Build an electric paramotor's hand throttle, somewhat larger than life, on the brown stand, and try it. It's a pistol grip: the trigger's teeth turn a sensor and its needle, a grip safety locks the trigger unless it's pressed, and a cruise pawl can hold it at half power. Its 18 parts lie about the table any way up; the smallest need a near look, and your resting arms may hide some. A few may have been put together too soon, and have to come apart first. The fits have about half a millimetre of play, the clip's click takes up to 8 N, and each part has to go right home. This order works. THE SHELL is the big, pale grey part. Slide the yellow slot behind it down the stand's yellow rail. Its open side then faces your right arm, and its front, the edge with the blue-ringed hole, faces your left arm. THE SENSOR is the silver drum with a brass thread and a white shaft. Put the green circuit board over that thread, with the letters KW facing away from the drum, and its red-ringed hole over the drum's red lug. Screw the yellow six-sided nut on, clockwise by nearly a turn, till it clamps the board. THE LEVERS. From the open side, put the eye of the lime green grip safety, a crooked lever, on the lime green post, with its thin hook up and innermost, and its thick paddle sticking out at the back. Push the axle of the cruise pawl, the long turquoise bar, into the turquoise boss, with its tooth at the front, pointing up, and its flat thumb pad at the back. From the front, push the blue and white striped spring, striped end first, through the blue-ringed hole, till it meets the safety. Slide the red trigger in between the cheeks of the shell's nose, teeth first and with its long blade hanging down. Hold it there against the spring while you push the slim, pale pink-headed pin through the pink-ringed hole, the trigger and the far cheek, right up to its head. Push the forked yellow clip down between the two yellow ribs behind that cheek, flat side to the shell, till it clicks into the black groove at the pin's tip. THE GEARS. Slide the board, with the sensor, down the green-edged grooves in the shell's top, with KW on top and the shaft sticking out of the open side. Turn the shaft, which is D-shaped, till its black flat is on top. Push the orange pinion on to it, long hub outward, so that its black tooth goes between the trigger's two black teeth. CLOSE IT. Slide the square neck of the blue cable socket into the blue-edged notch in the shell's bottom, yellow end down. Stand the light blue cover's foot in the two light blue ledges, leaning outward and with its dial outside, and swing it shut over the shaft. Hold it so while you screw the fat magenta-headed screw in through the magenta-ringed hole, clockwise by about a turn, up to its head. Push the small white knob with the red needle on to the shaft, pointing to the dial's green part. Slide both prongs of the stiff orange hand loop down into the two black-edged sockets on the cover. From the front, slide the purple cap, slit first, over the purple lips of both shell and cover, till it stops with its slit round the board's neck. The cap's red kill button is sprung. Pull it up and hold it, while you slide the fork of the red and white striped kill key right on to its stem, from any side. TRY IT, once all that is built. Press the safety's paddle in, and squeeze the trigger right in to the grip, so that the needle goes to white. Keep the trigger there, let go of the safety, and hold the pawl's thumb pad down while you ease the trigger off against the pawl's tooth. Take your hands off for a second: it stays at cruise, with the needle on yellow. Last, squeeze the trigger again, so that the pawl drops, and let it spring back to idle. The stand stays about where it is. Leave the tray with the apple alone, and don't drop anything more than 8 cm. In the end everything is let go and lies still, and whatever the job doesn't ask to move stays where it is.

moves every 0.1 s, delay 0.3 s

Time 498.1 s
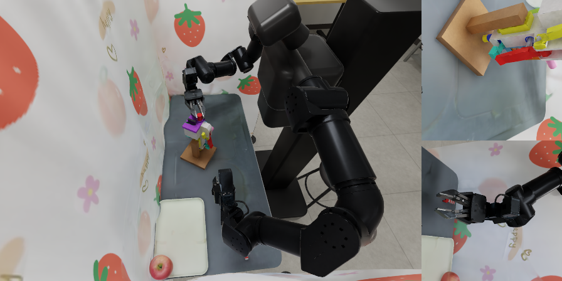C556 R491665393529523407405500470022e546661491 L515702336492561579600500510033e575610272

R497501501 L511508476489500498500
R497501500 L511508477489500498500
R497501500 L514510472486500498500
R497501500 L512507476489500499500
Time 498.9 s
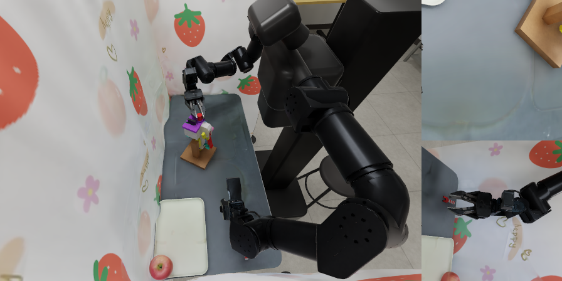C556 R491665393529523407405500470022e546661491 L523709314494585553599501510033e577595271

R497501500 L514510471486500498500
R497501501 L512508477489500499500
R497501501 L512508478489500498500e495492500
R497501500 L514510472486500498500e494493500
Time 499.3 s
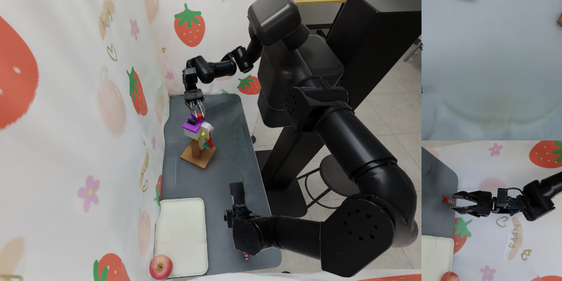C556 R491665393529523407405500470022e546661491 L527713303495593537599501510033e577591271

R497501500 L511508478489501498500
R497501500 L513508478490500498500
R497501501 L512510472487500498500
R497501501 L512509478489500498500
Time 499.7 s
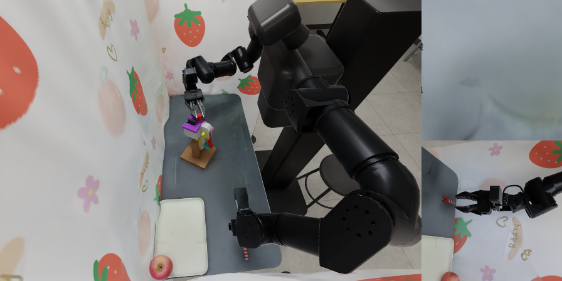C556 R491665393529523407405500470022e546661491 L531716292497598519599501510033e576588271

R497501500 L511510482490500498500
R497501500 L511512479489500498500
R497501500 L511511482491500499500
R497501501 L508507491495500499500
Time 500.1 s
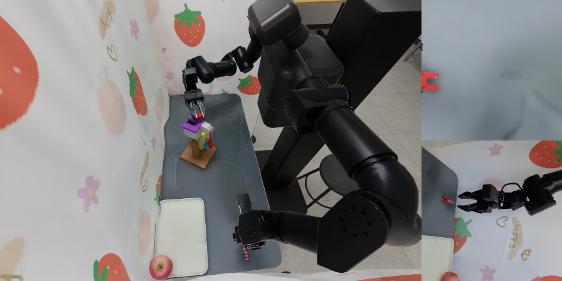C556 R491665393529523407405500470022e546661491 L535719281499600501600501510033e576589271

R497501501 L506510494497500499500
R497501500 L504512494497500499500
R497501500 L504512494
R497501500 L502510496498500500500
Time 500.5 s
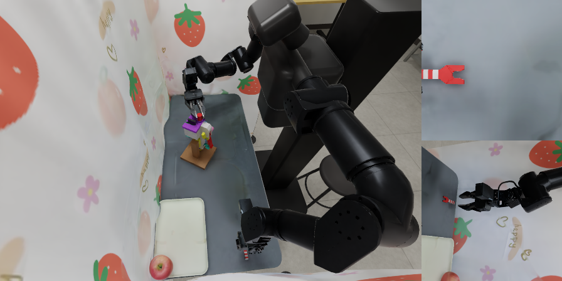C556 R491665393529523407405500470022e546661491 L538723274500599490600501509033e576592271

R497501501 L502508496498500500500
R497501501 L503508497498499499500
R497501500 L503507496
R497501500 L502508498499500500500
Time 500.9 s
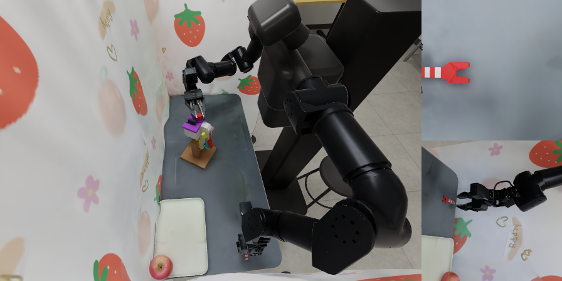C556 R491665393529523407405500470022e546661491 L539726272500599486600501509033e577596271

R497501500 L502506497
R497501501 L502504499
R497501501 L501502499
R497501500 L501502501
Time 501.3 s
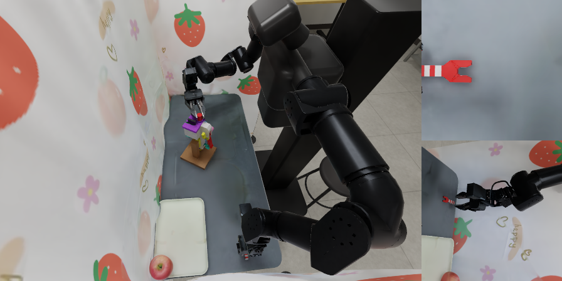C556 R491665393529523407405500470022e546661491 L540729271501599484600501509033e577599271

R497501500 L501501501
R497501500 L501501501
R497501501 L501501501
R497501501
R497501500
R497501500
R497501500
R497501500 L500507499
R497501501 L500512498
R497501501 L501510499
R497501500 L501508498
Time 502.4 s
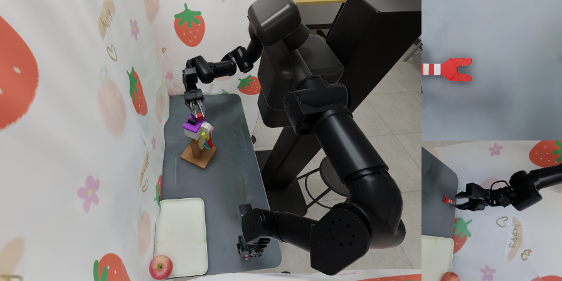C556 R491665393529523407405500470022e546661491 L540730270501599484600500509033e577600271

R497501500 L500508498
R497501500 L500508499
R497501500 L500506499
R497501501 L500506499
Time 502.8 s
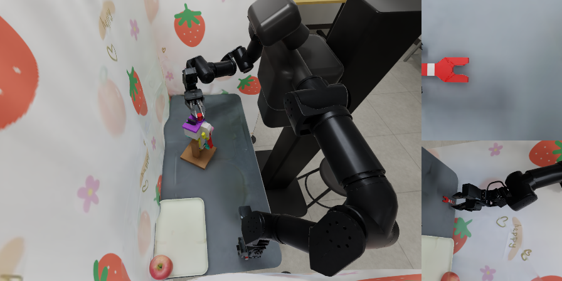C556 R491665393529523407405500470022e546661491 L540734269501599484600500509033e578604271

R497501501 L500507499
R497501500 L500506499
R497501500 L500503499
R497501500
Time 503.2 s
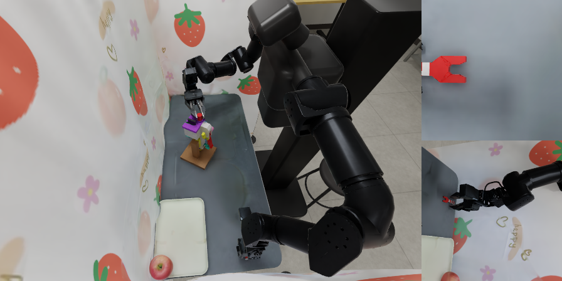C556 R491665393529523407405500470022e546661491 L540737269501599484600500509033e578607272

R497501500
R497501501
R497501501
R497501500
